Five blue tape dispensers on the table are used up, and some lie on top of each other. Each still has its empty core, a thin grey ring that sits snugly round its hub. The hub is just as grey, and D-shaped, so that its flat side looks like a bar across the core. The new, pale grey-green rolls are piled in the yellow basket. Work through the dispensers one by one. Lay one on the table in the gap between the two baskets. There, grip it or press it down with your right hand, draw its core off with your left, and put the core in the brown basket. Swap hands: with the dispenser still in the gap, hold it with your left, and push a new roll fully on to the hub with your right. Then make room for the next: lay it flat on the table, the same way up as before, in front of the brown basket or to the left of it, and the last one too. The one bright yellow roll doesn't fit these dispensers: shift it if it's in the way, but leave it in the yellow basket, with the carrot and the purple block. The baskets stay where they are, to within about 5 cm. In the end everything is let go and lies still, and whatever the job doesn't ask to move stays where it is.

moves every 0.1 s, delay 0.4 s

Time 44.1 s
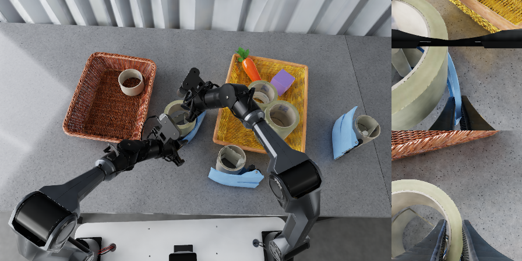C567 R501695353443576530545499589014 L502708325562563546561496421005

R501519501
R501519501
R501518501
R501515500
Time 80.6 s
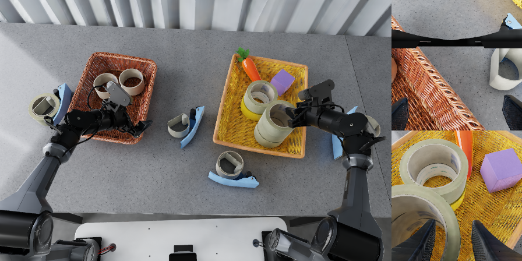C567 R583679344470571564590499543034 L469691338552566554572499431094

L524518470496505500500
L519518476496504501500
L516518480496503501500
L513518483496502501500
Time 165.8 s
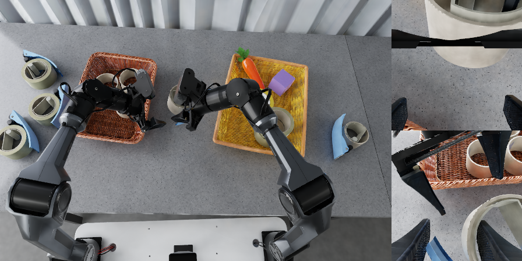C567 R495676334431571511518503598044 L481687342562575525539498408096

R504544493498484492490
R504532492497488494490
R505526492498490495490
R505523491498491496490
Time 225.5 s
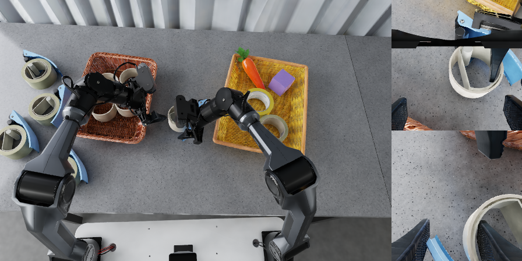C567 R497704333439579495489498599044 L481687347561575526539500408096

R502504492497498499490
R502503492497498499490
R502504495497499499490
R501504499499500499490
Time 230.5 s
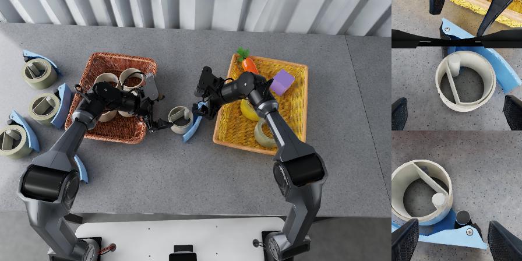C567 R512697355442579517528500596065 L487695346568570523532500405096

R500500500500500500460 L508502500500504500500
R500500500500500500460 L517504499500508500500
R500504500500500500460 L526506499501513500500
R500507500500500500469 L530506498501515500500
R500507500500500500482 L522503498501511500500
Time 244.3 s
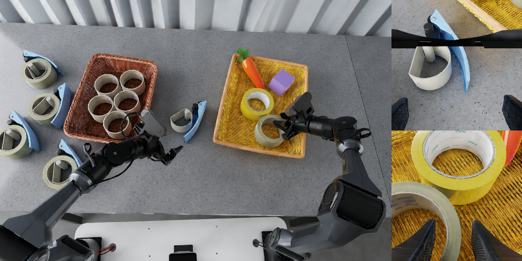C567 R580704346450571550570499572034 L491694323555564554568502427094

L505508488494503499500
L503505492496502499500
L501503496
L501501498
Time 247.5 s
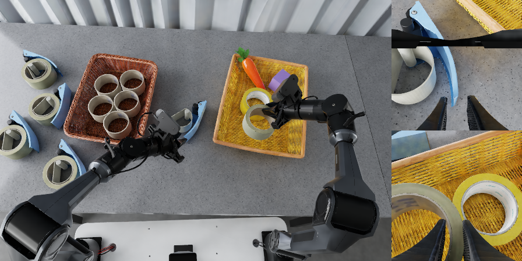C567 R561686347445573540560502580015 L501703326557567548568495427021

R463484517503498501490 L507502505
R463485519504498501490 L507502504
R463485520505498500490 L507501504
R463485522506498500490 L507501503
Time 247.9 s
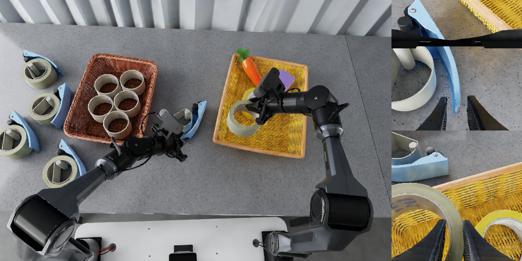C567 R547682348442573535554502584015 L502706328556567549569496427021

R463485523506499501490 L506498501
R463485523506499501490 L506494500
R463485523507499501490 L505492499
R463485523507499502490 L505492498
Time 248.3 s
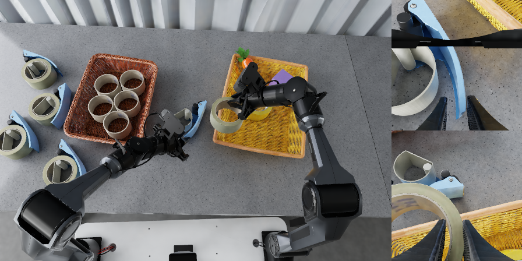C567 R533682351439574530547503588015 L503709329555567550570497428021

R463485522507498502490 L505492498
R463484522508498502490 L505492498
R464486517508497502490 L505492498
R466486513508497502490 L504493498
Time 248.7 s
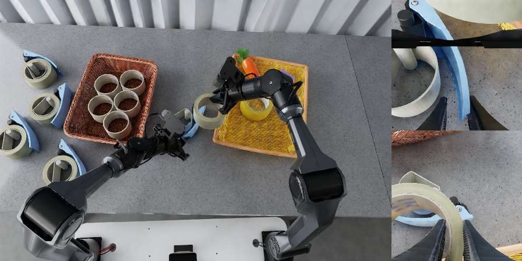C567 R519684355438574525542504591015 L503710330554567550570497428021

R475484510508498502490 L503494498
R482483506508500502490 L502496498
R486482503508502502490 L501497498
R489481503508503503490
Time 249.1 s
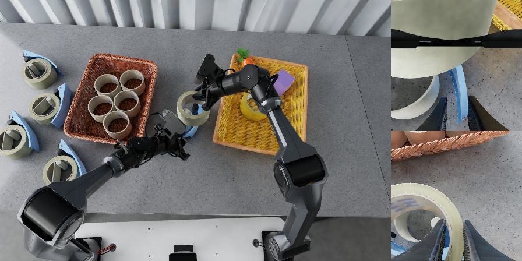C567 R506688358436574520535505594015 L503709330555566551569498428021

R494479505508504503490
R498476507508504503490
R499475506508503503490
R499474506508503503490
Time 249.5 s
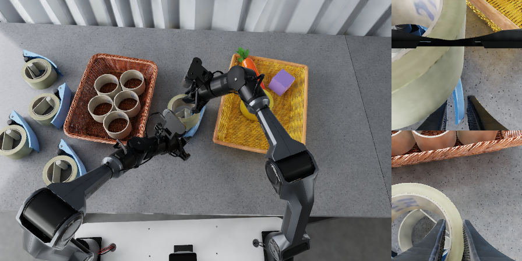C567 R500691356436575518532505595015 L504708329556566550569497427021

R499478506508503503490
R499481506508503503490
R500486506507502502490
R500488505506502502490
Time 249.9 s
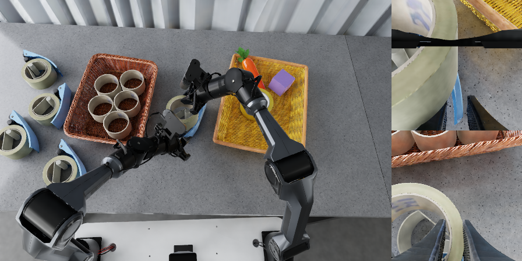C567 R500692356436575519533504594015 L504708329556566550568497427021

R500489505506502502490
R500491504506502503490
R499489504506501502490
R499486503505501502490
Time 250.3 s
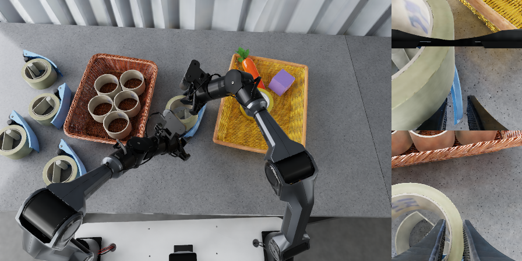C567 R500692357436574520533503594015 L504708329556566550568497427021

R500484503505501502490
R500484503505501502490
R500484503505501502490
R500483503504501502490
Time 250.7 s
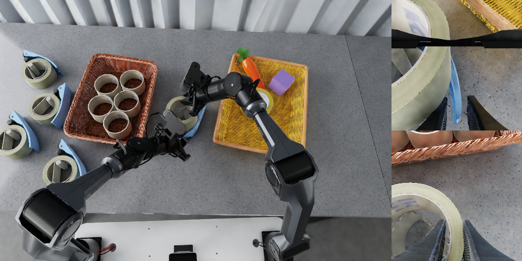C567 R500694357436573522534502594015 L504708329556566550568497427021

R500485503504501502490
R500488503503501501490
R500491503503501501490
R500494503
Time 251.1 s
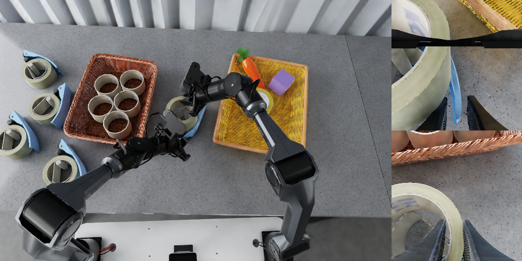C567 R500693357435573522534501594015 L504708329556566550568497427021

R500496503
R500498502
hold
hold
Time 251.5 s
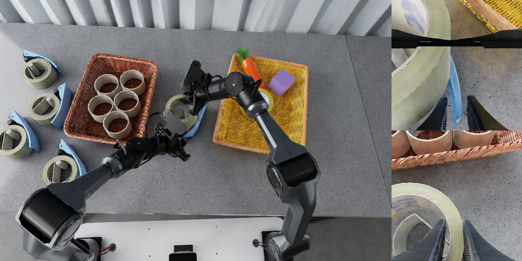C567 R500691357435572524534499594015 L504708329556566550568497427021

hold
L500500501500499500479
L500500501500499500479
L500500501500499500494
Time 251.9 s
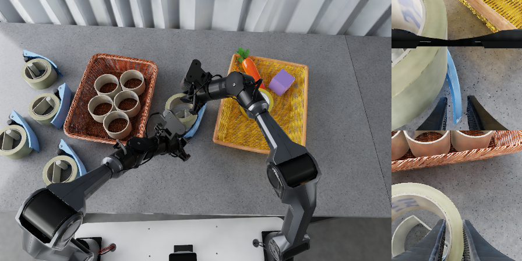C567 R500690357435571525534499594015 L504708329556566550568497427021

L500500500500500500495
L501500500500500500495
L501500500499500499495
hold
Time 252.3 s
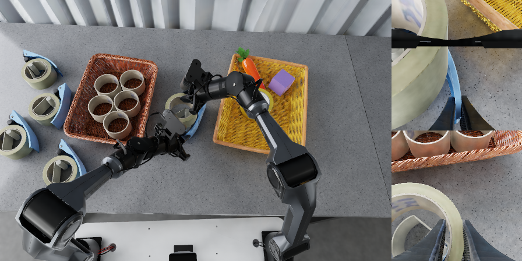C567 R500690357434571525534499594015 L504708329556566550568498427005

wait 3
R499504500
R498507499500500499490
R498511499
R499514498
R501517498
R501517498
R500518498
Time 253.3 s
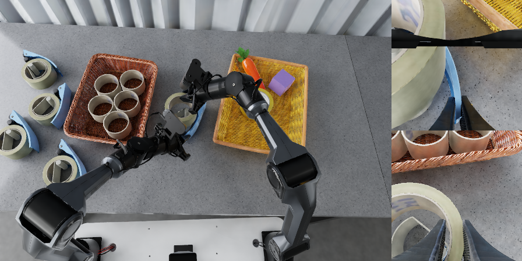C567 R499690358434571526535498594015 L504708329556566550568497427005

R500518498
R501519499
R501519499
R501519500
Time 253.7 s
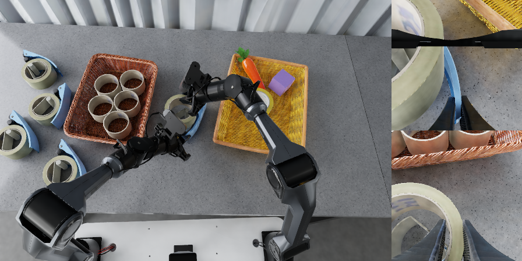C567 R499693358435571526535497594015 L504708329556566550568497427005

R502522500497500498490
R502523499497499498490
R503525499497499498490
R503528500497499497490
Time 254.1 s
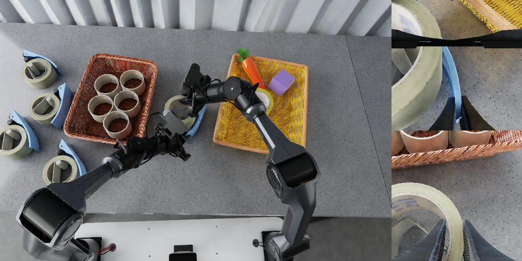C567 R499694358434570527535497594015 L504708329556566550568497427005

R503528499496499497490
R503528498496499496490
R503528498496499496490
R503528498496499496490
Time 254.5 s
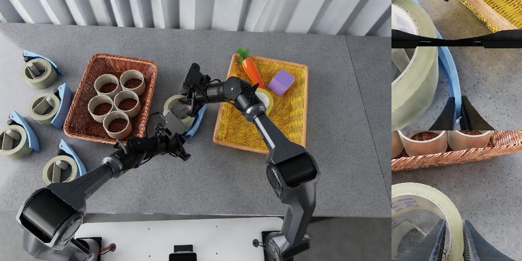C567 R498694358433569528535497593015 L504708329556566550568497427005

R504528499496499496490
R504528499496499496490
R504527499496499497490
R503527498496499497490
R503527498496499496490
R503527498497499496490
R504527498497499496490
R504527498497499496490
R504527499497499496490
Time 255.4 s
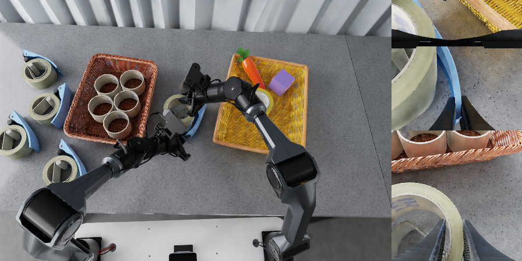C567 R498694359432568528536497593015 L504708329556566550568497427005

R504527498497498495490
R504527498497498495490
R504527498497498495490
R504526498497498496490
R504526498497498496490
R504526498497498496490
R503526498497498495490
R503526498497498495490
R504526498497498495490
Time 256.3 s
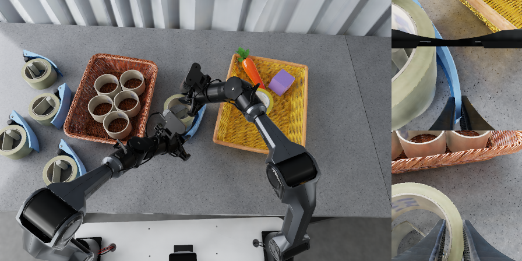C567 R498694359432568528536498593015 L504708329556566550568497427005

R504526498497499495490
R504526498497499495490
R504526498497499495490
R504526498497498495490
R500500500500500500490
hold
R500503500
R500503500
R501496499498499497490
R501489498496498494490
R502488495497498495490
R504486492498498497490
R502485492
R501484493
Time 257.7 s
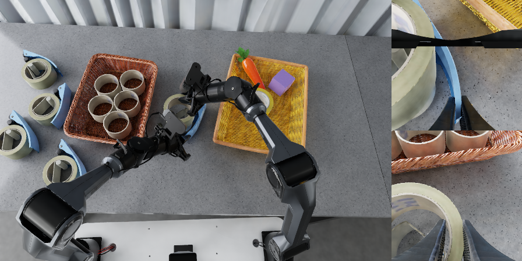C567 R498694359434570527536498593015 L504708329556566550568497427005

R501484494
R501484494
R500484494
R500484494
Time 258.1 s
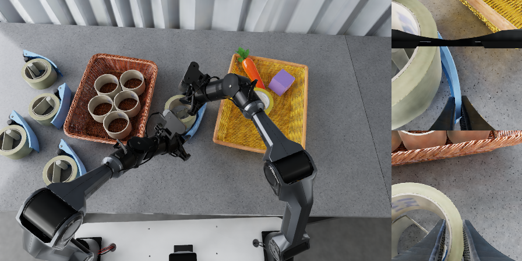C567 R499695359436573525535499594015 L504708329556566550568497427005

R500484496
R499486499
R499490500
R499496501
hold
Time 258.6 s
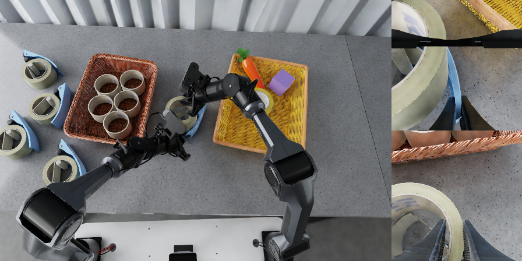C567 R499694357436574523534500594015 L504708329556566550568497427005

hold
hold
hold
R501503500
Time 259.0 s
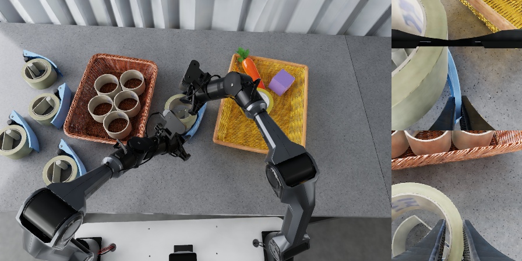C567 R499691357436573524534499594015 L504708329556566550568497427005

R502506499500501501490
R502508499
R501510500
R500509501
R500509501
R500511501
R500513500
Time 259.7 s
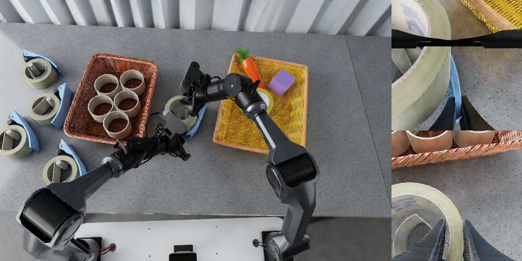C567 R499693356435573524534499594015 L504708329556566550568497427005

R500514501
R501516502
R502519502
R502522502
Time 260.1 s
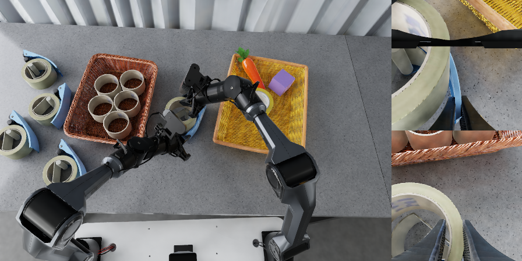C567 R499694357435572525534499594015 L504708329556566550568497427005

R503522501
R504524501497500498490
R504527501497500498490
R504528501497500497490
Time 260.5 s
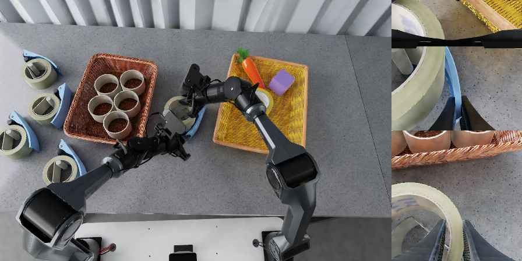C567 R498694357434570526534497594015 L504708329556566550568497427005

R504527501496501497490
R504527500496500497490
R504527500496500497490
R504527500496500497490
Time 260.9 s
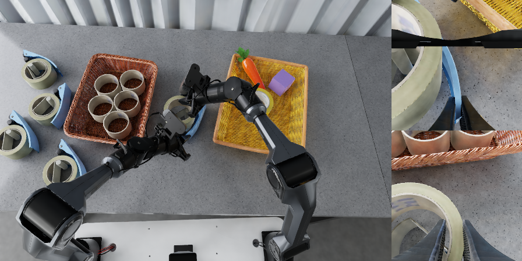C567 R498694358433569527534497594015 L504708329556566550569496427005

R504527500496500497490
R504526500496500497490
R503525500497500496490
R503525499497500496490
R503525499497499496490
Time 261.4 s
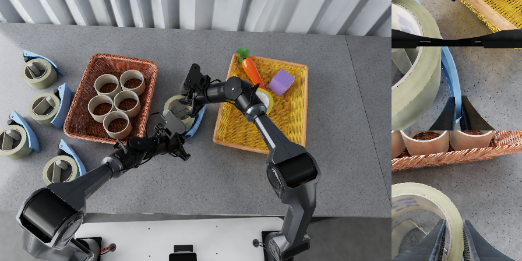C567 R498694358433569527535497594015 L504708329556566550569496427005

R503525500498499496490
R503524499498499496490
R503524499498499496490
R503525499498499496490
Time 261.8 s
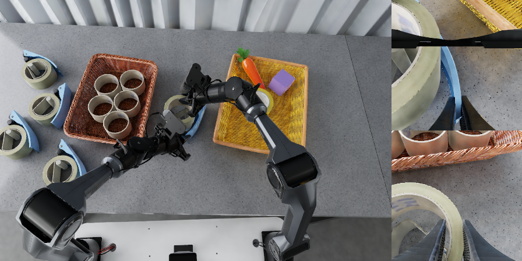C567 R499694358432568527536498593015 L504708329556566550569496427005

R503525499498499496490
R503524499498499496490
R504524500498499495490
R500500500500500500490
hold
R500503500
R500503500
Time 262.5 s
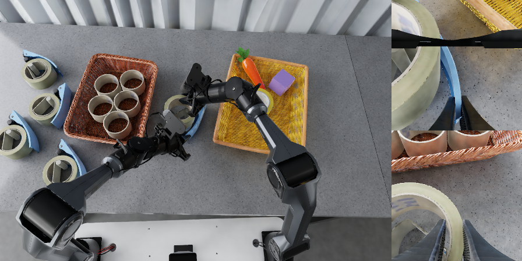C567 R499694358432568527536499593015 L504708329556566550569496427005

R500496499499499497490
R500489498498498494490
R501487496498498494490
R503485493499498497490
R501484494
R499484496
R499484496
R498483496
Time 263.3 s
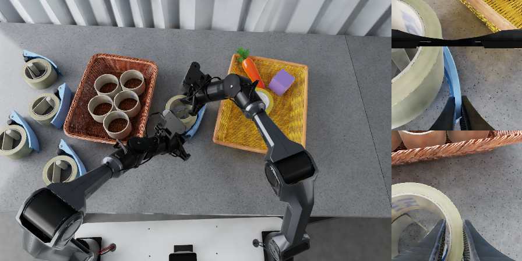C567 R500695358437573524536500593015 L504708329556566550569496427005

R498483496
R498483496
R499484498
R499487500
R500493500
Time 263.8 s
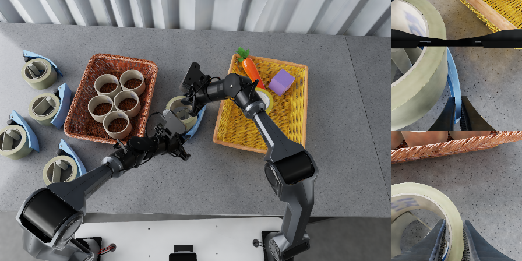C567 R500695358437574523535500594015 L504708329556566550569496427005

R500498500
hold
hold
hold
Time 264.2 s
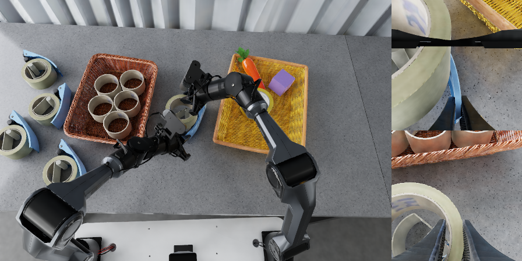C567 R500691357435572524534499594015 L504708329556566550569496427005

R499505500
R499508500
R499512500
R499513500
R498513500
R498513500
R498514501
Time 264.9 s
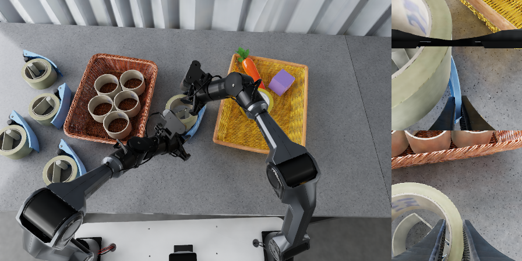C567 R500692357436573524535499594015 L504708329556566550569496427005

R499516502
R499515501
R499515501
R500516502
